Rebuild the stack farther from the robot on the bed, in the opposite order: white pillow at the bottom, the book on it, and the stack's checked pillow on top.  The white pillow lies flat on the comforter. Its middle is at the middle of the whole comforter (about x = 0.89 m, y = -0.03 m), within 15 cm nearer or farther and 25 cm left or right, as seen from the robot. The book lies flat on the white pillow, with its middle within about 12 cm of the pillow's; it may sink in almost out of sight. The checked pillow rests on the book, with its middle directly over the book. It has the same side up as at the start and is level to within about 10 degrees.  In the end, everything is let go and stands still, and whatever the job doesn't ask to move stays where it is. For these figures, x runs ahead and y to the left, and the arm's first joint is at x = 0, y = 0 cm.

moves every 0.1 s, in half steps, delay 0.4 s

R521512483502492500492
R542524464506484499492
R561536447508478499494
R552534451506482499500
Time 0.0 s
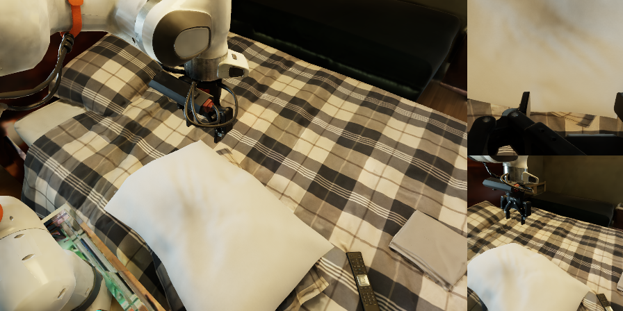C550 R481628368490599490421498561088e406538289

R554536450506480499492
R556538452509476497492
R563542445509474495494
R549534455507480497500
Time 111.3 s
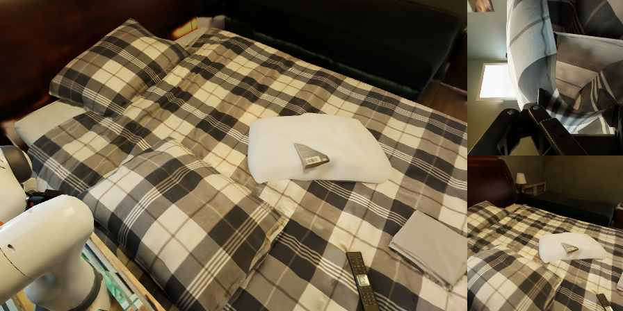C550 R357730381600503498497600501058e347636344

R506522475497498510490
R508522477497498510490
R508520477497498510490
R508520477497498508490
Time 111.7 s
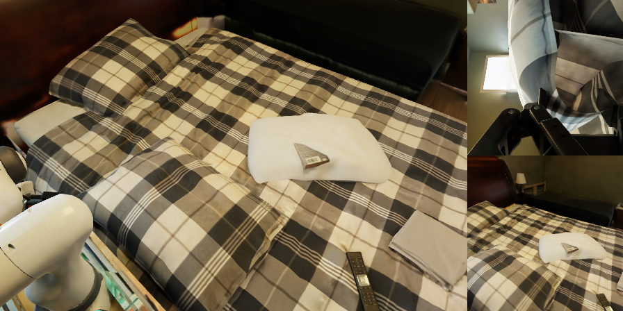C550 R356730380600501502499600501057e345635343

R508520477497498508490
R508520477497498508490
R506526473497498508490
R507532471497498508490
R507532465497496510490
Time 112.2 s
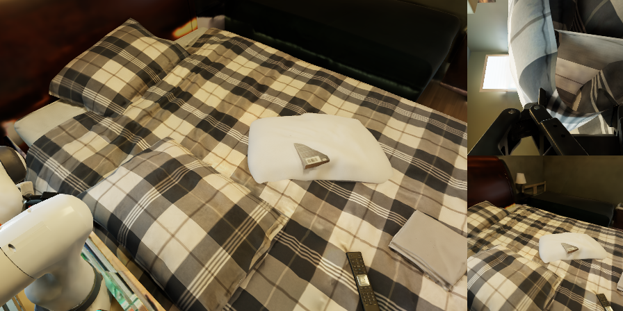C550 R356730380600501503498600501057e345635342

R506532458497494510490
R507532453497494510490
R508532449496492512490
R508532451496494512490
R510532451496494512490
R510534449496494512490
R512534451496496512490
R511534455496498512490e494468499
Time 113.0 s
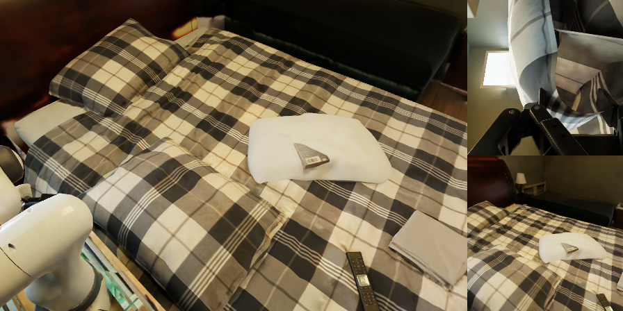C550 R355730378600501506499600501056e344634342

R512534459496498512490e496472499
R512532463496500512490
R512532463496502512490
R514532464496502512490
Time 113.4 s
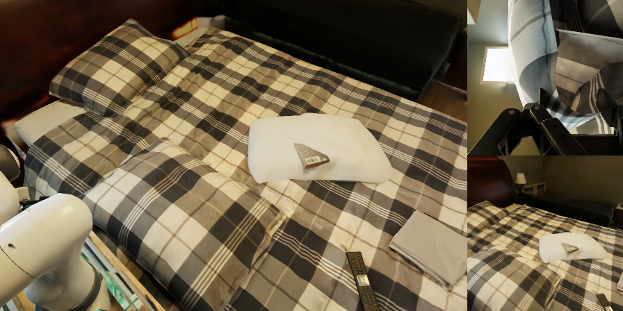C550 R355730376600501508498600501056e343632341

R514532464496502512490
R514532464496502512490
R513532466496502512490
R513530455496502512490
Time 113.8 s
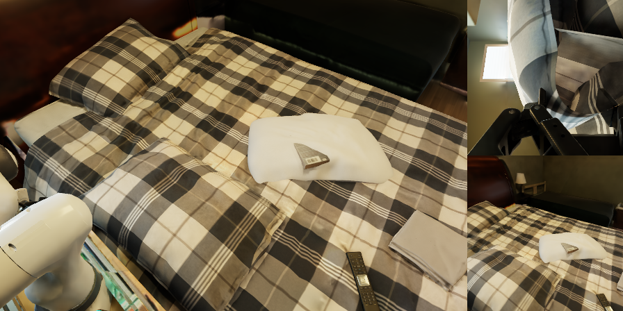C550 R355731376600502510498600501056e343631341

R512530447496500512490
R513530439496500512490
R512530433496498512490
R513530429496498512490
R514530425496500512490
R516530424496500512490
R518530424496500512490
R518530424496502512490
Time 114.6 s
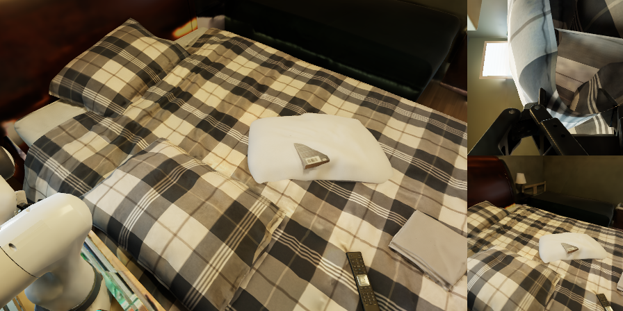C550 R354730374599502512498600501056e342630340

R519530426496502512490
R519530430496502512490
R521530432496504512490
R521530432496504512490
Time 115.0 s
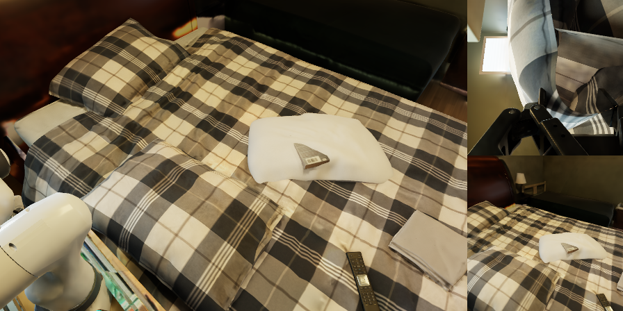C550 R354730370599502515498600500056e341628339

R521530432496504512490
R522530439496504512490
R521530443496506512490
R520530448496506512490
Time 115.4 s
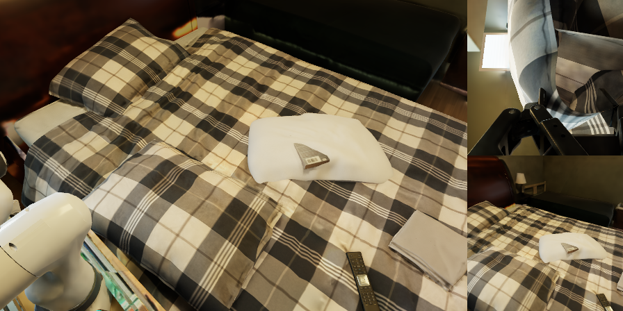C550 R354730367598502517498600500056e340626338

R520530450496508512490
R519530452496508512490
R519530452496508512490
R519528454498508512490
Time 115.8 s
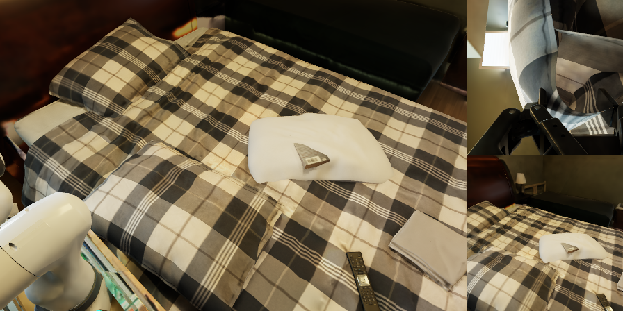C550 R354730365598502519498600500056e340626338

R519528454498508512490
R520528446498506512490
R522528439498506512490
R520528434498504512490
R522528437498506512490
R522530437498506512490
R522530435498506512490
R522530433498506512490
R522530433498506512490
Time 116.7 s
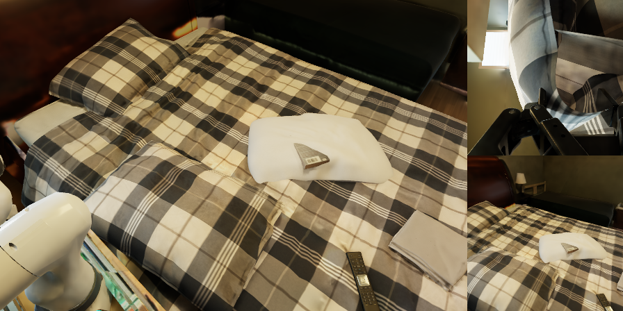C550 R354730363598502519498600499056e340625337

R522530439498506512490
R523530445498508512490
R522530449498508512490
R522528451498508512490
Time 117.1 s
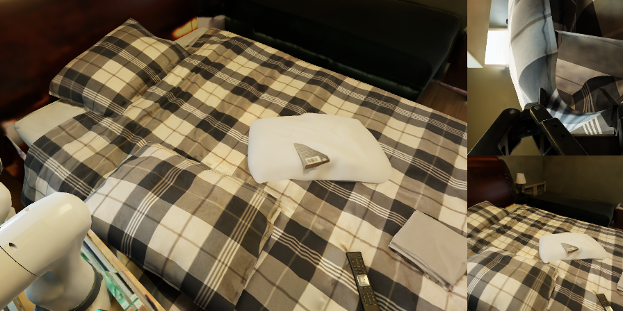C550 R354730361598502520498600499056e339625337

R521528453498508512490
R521528453498508512490
R521528453498508512490
R521528455498508512490
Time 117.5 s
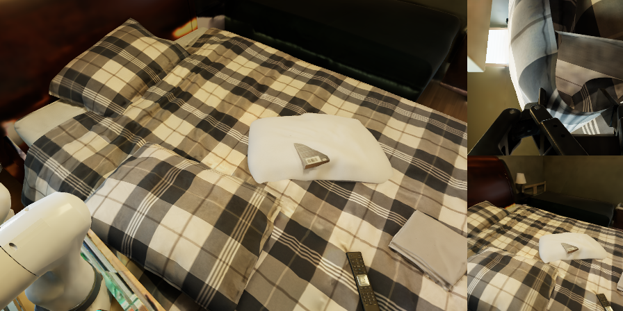C550 R354731359598502520498600499056e339624337

R527516470498510510490
R531502484499512508490
R537490498499514508490
R541478512499516506490
R545464525499516504490
R548450532500516502490
R550430530500514500490
R550410528500514500490
R553396522498512498490
R557384521499510496490
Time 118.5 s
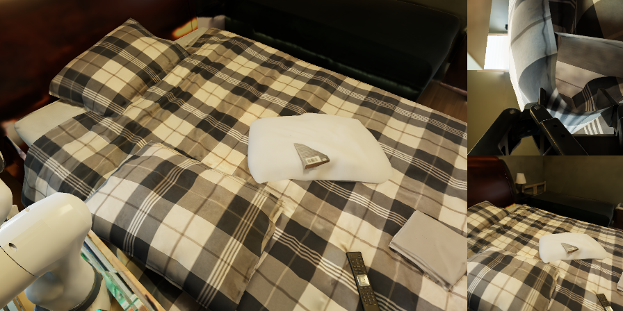C550 R357730362599503516497600499056e341623339

R564370516497510495490
R571360511494508497490
R578348504492508497490
R570374495492504497490
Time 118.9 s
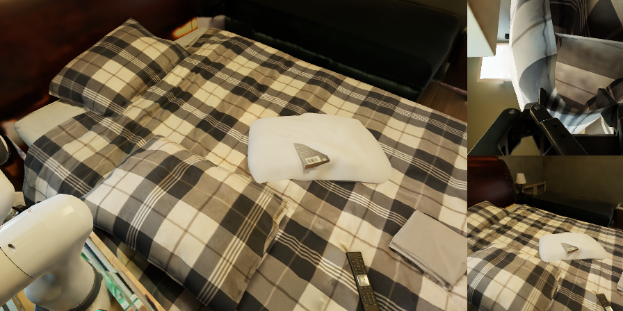C550 R360723369599504510496600501056e344617343

R573370489492504499490
R580364482492504499490
R586350481492504499490
R578372480492502499490
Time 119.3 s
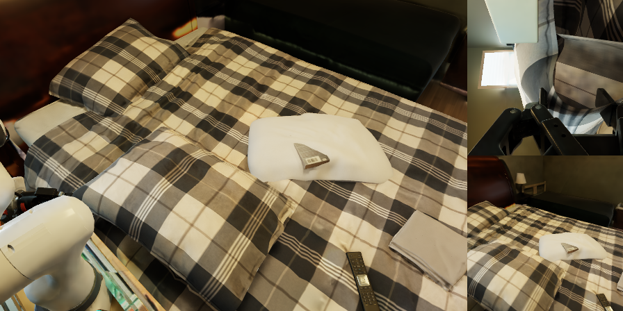C550 R364711374600505506495600502055e349605346

R585366475492502499490
R594362468492500501490
R584384466492500499490
R593376464492498499490
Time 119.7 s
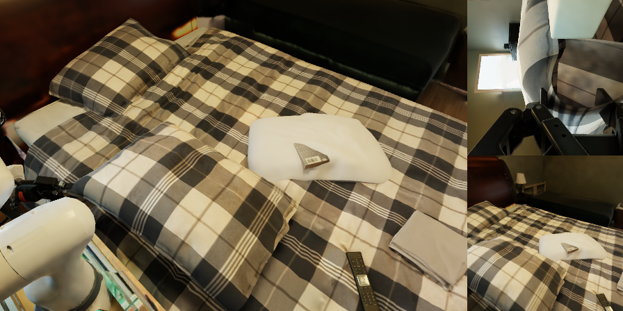C550 R369698375600508504492600501054e354591347

R603368459494498501490
R591388461494498499490
R599378459494498501490
R606370458494498501490
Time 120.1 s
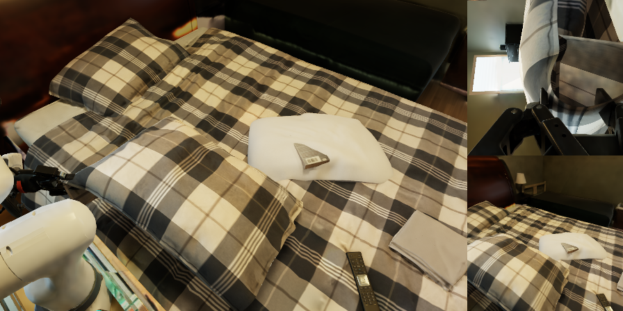C550 R375687376599512504488599499053e362577344

R591390459
R600380457496498499490
R606374454496498501490
R594394456
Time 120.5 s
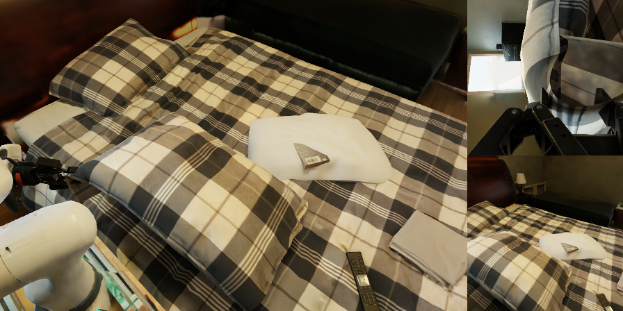C550 R382676374599515505485599498053e369565339

R577416459
R563442461497500495490
R550460465495500493490
R545468469495502491490
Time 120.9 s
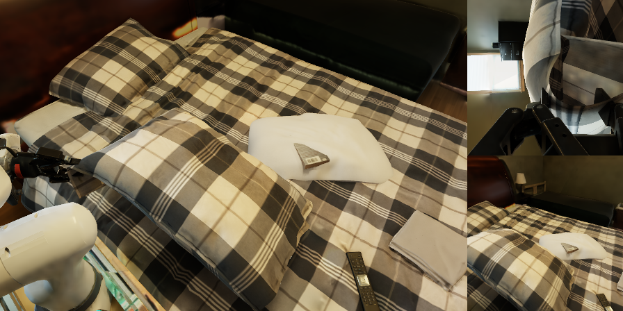C550 R390664373598519505481598497052e377554330

R543470470495502491490
R540470474497502491490
R532472479497502493490
R521476485
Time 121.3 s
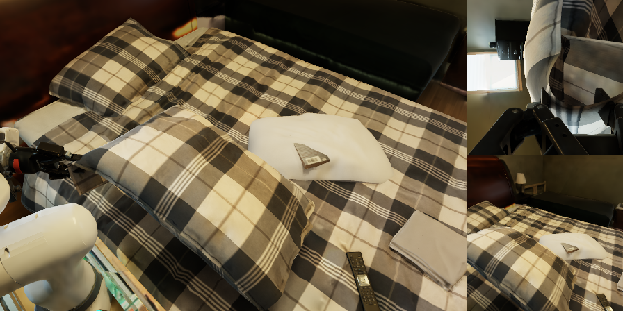C550 R393659371598521506479598497052e382549323

R509482493
R500488498
R496496501
R493500503
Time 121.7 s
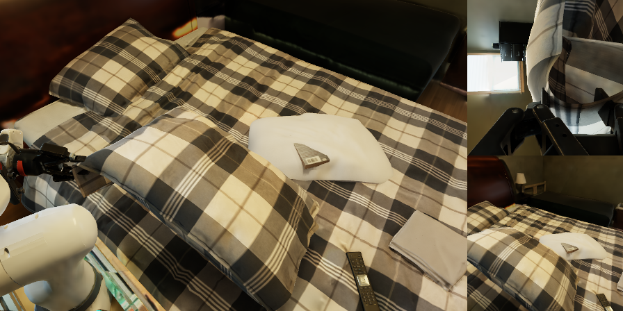C550 R398657369598519505481598495052e383547321

R493502503
R493504503
R509472491499500504490
R525442480498498510490
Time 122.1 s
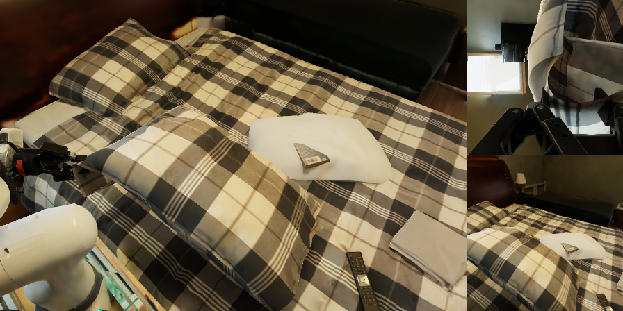C550 R399655367598518505482598495051e385546319

R543412468498498516490
R555392460499498520490
R562384455498496524490
R564386453500496526490
R572394454500494528490
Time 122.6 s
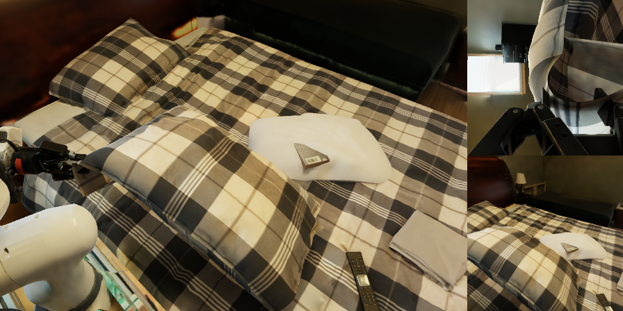C550 R400652367598518504482598493051e387544315

R575404457500494528490
R585416460498496528490
R593428462494498525490
R596446468492498523490
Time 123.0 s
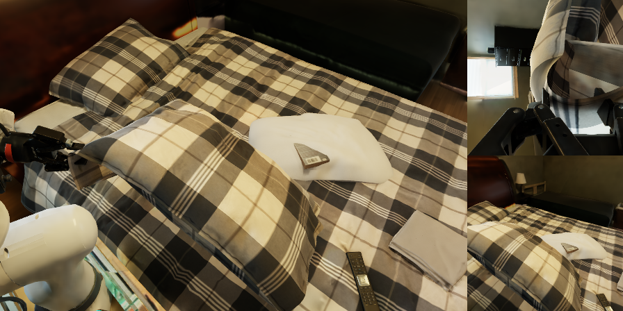C550 R408635361597525502475596491050e399539292

R596462478493498519490
R580478490494496515490
R582488496494496513490
R585492501494496513490
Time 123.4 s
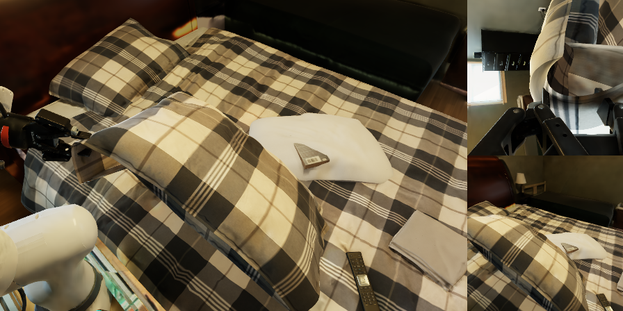C550 R420620355594534500466593490050e414542267

R580496506494496511490
R586498509497496510490
R591502512499494506490
R583506515501494506490
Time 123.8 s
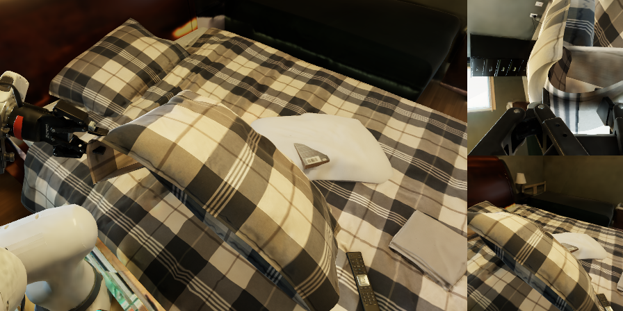C550 R432614351592540496460591486050e423549254

R586512519501492504490
R587514526501490504490
R581514529501490504490
R585516529503490505490
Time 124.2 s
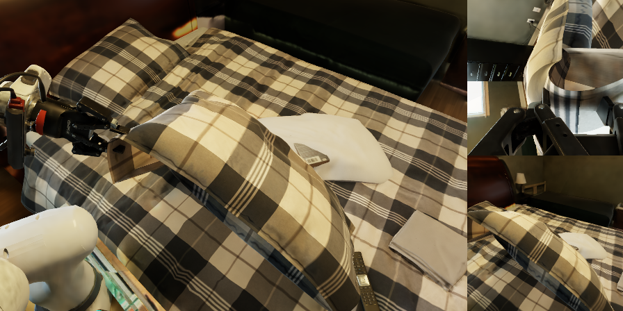C550 R445612349591541493458589484050e427554248

R586516531503488505490
R578516530504488503490
R582518533504488503490
R584520535504486501490
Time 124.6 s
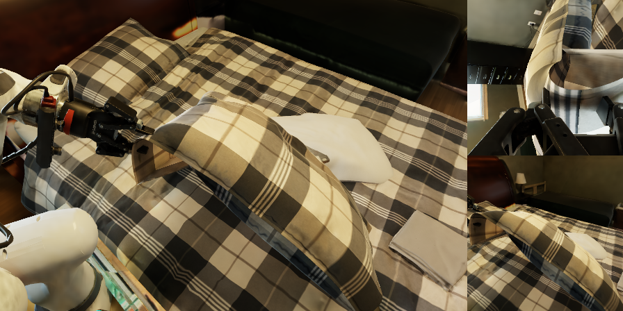C550 R458612349591541491458589482050e429558243

R577520536506486501490e504512486
R579522538506486501490e503510490
R583522541508484499490
R575522542508484499490
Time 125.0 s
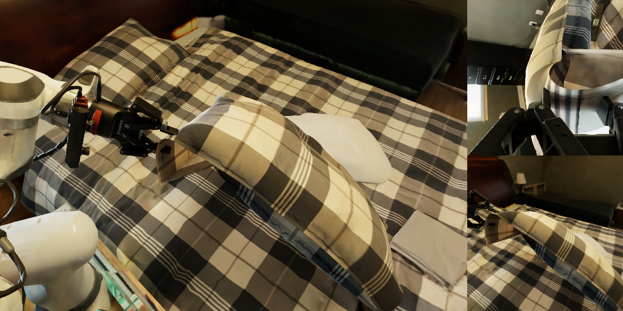C550 R470613350591541492458589482050e429560240

R579524540508484499490
R580526543506484499490
R574524544506486499490
R578526544506486499490
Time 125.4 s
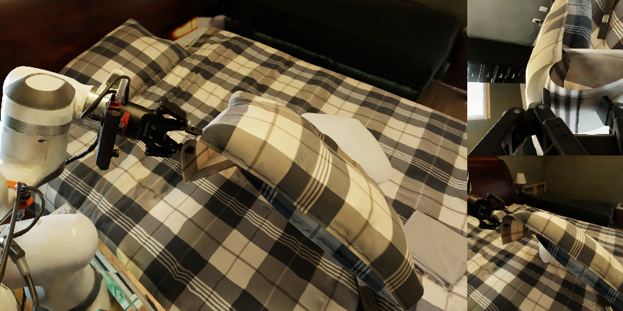C550 R483615351592540494460590482049e429562238

R580522549506486499490
R580520549506488499490e495458548
R560516544506490499490e493458545
R552514542506492499490
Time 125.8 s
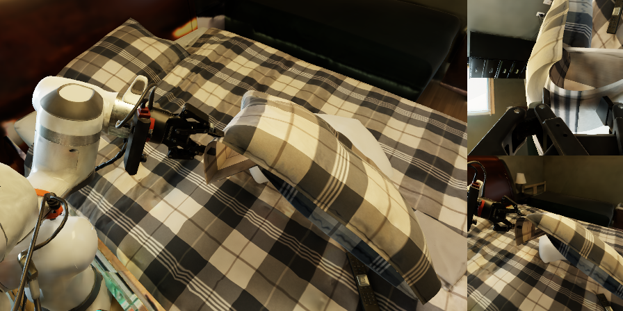C550 R494618353592538498462591482049e428562238

R546514542506492499490
R547514540506492499490
R543514539506492499490
R539512536508492499490
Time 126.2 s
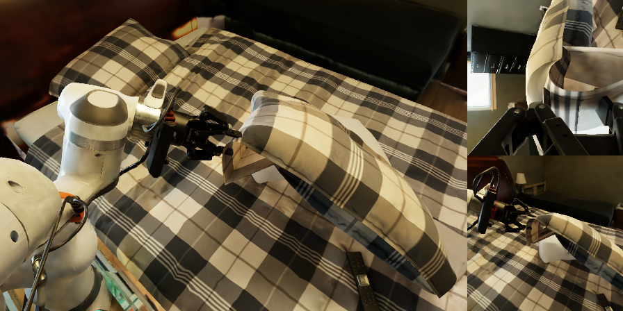C550 R504620355593537500463591482049e428560240

R533512535508492499490
R531512535508492499490
R529510535508492499490
R529510535506492499490
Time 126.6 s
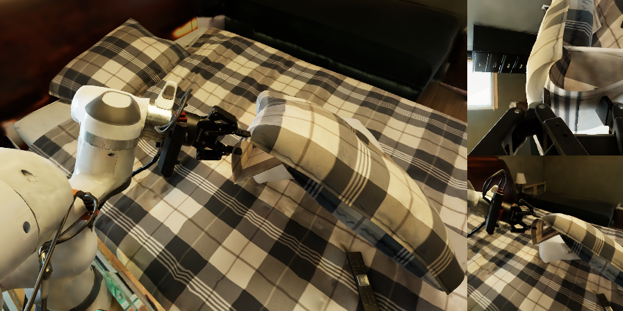C550 R509621356593536501464592481049e428558243

R523508534506492501490e495474534
R519508533506492501490e495476532
R515508533506492501490
R512508530506492501490
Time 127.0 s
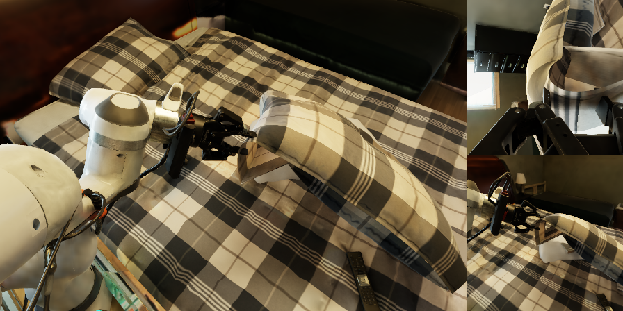C550 R512622357594535502465592482049e429557244

R510508530508492501490
R510506528508492501490
R508506526506492501490
R505504521504494501490
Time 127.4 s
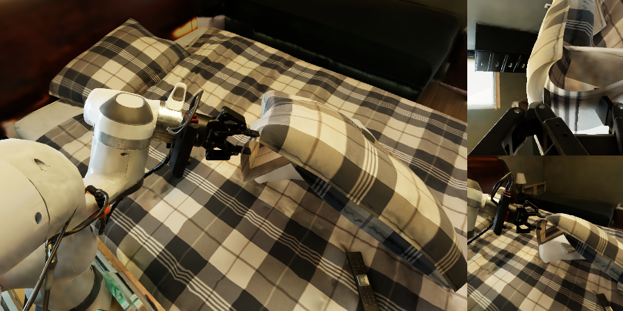C550 R514622357594535502466592482049e429555246

R500502514
R499502508
R497500504
hold
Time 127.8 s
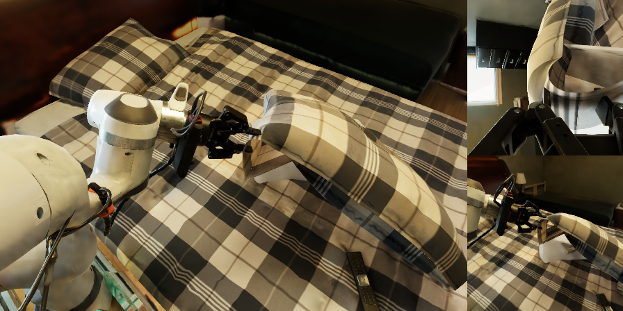C550 R515623360594535505466593483049e428554248

hold
hold
R490504523502502502490
R484508548504502503490
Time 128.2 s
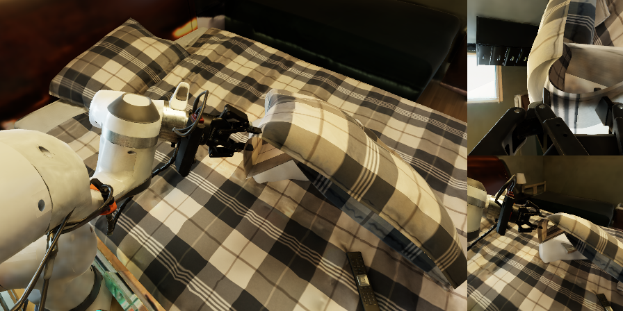C550 R515623361593535506466593483049e428553249

R479510572506504503490
R478512588504506503490
R479512594504508501490
R483512597504510499490
R489508569500510498490
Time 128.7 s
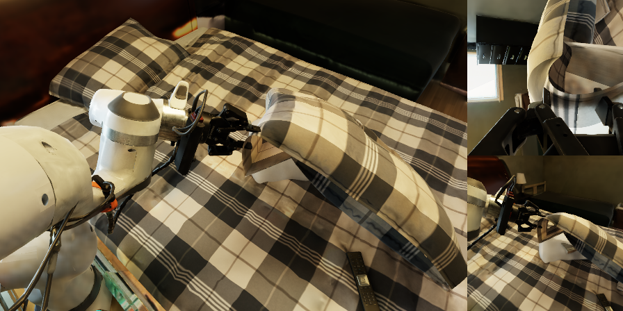C550 R514624364593535507466593485049e429552252

R493508570500510498490
R495506574502510498490
R496504568502510498490
R496506578504510499490e457472625
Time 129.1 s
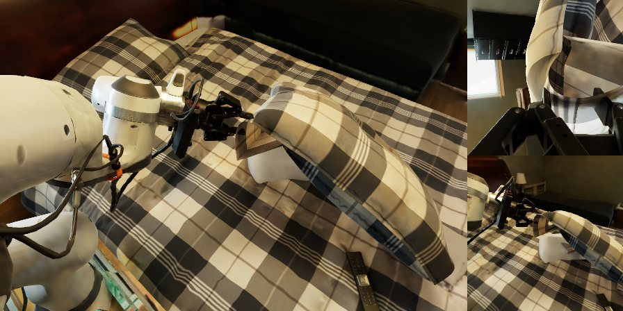C550 R511625377593537509464593489049e432547265

R497508587504508499490
R498508579502508498490
R497510585503508496490
R498512589505510497490
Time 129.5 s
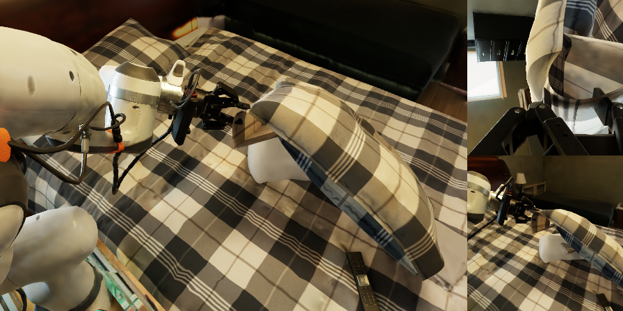C550 R509626388593536507464593492048e431542280

R500510577505508497490
R497516583505508495490
R495522586505508495490
R497520574503508494490
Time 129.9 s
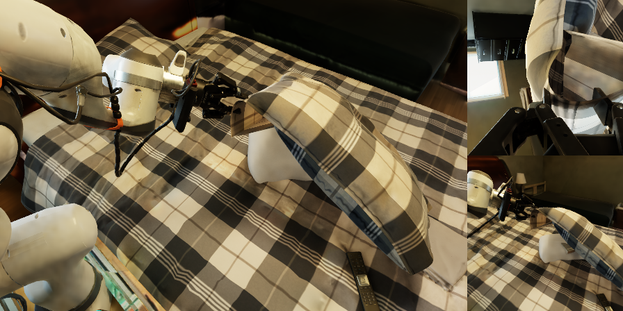C550 R509627399593537507464593495048e424540295

R496524580503508492490
R497526587505506493490
R497524574505506493490
R500526581505506493490
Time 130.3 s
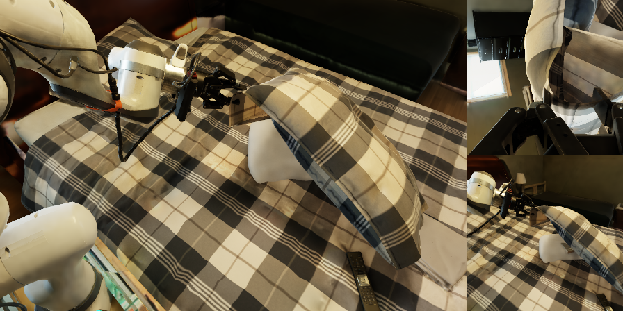C550 R508629411593536507464593498048e415541311

R501528587505506493490
R502524577505506493490
R505526584505504493490
R507528588505504493490
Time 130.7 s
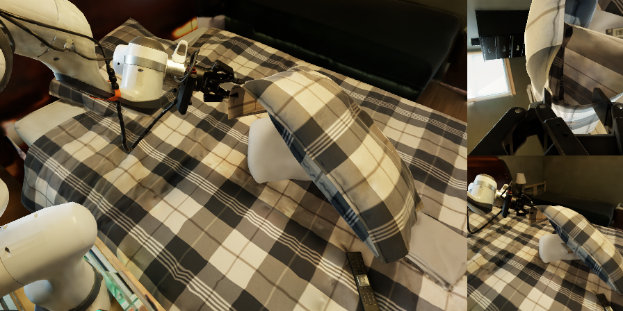C550 R507632423594534507466594501048e407546326

R509524576503504494490
R506530580503504494490
R505536584503504492490
R503536573503504494490
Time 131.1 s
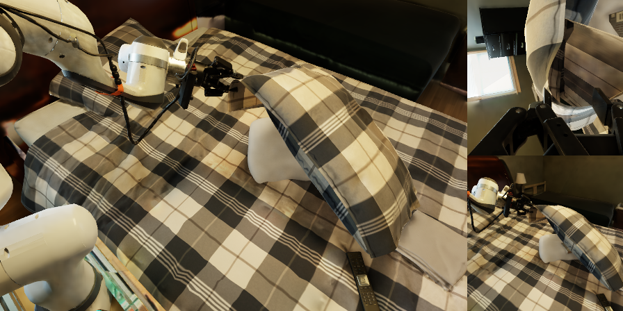C550 R507635434595531507469595504048e402552338

R501544575501502492490
R498550579501502492490
R498546568501502492490
R499550571501502492490
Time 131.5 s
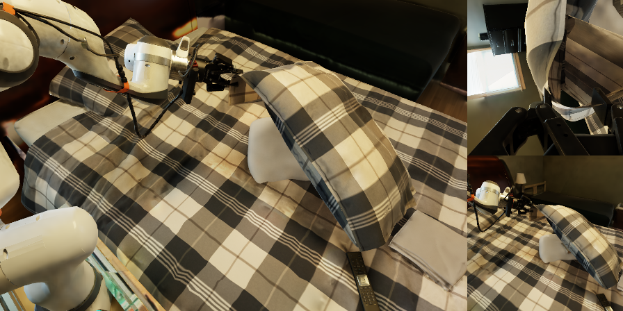C550 R508638445596528508472596506047e400561348

R499554575501502492490
R500548565501502494490
R498556564501502492490
R495560560499502492490
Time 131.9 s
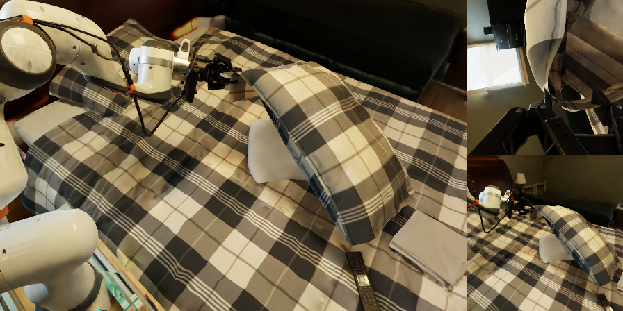C550 R507643456597524509475597507047e399570356

R496550542499504492490
R493552533499506492490
R490550525499506492490
R489548521499506492490
